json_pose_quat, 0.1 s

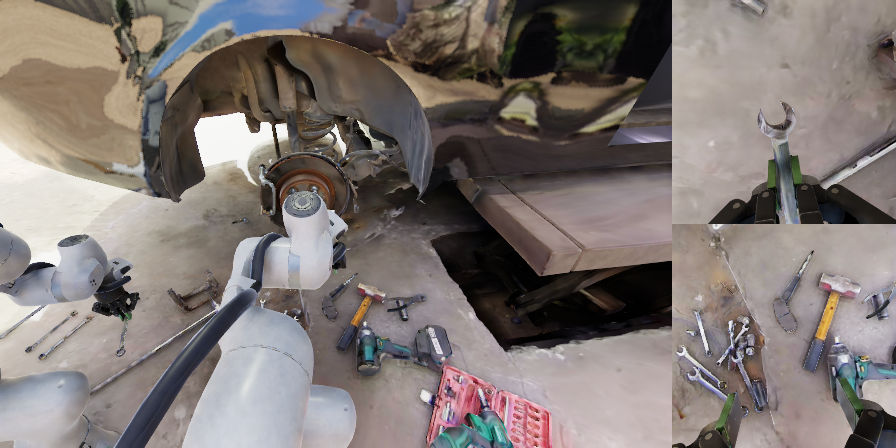R 361 -306 348, 39 -3 -92, -1 -100 3, 88. L 379 358 93, 1 1 -100, 37 -93 0, 14. Camera -244 -368 980, 79 2 -61, 2 -100 0
{"right": {"position": [0.361, -0.306, 0.348], "rotation": [0.015, 0.980, -0.001, 0.199], "gripper": 0.088}, "left": {"position": [0.379, 0.358, 0.093], "rotation": [0.004, -0.982, -0.190, -0.008], "gripper": 0.014}}

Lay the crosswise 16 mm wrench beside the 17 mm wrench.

{"right": {"position": [0.381, -0.278, 0.297], "rotation": [0.010, 0.986, -0.011, 0.166], "gripper": 0.047}, "left": {"position": [0.390, 0.429, 0.092], "rotation": [0.002, -0.995, -0.103, -0.004], "gripper": 0.000}}
